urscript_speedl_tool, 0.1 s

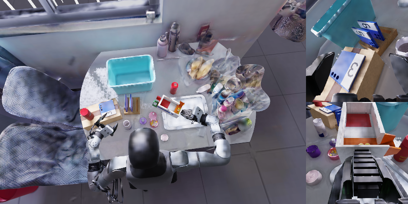R 172 901 297, -84 35 41, 44 1 90, 22. L -248 917 260, 43 30 85, 63 57 -52, 81. Camera 1068, -1 93 37, 100 1 0

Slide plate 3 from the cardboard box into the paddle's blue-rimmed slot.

speedl(in_tool([0.000, 0.000, 0.000, 0.00, 0.00, 0.00]), a=5) # right
rq_move(255) # right
speedl(in_tool([-0.042, 0.002, 0.017, -0.12, -0.40, 0.61]), a=5) # left
rq_move(0) # left
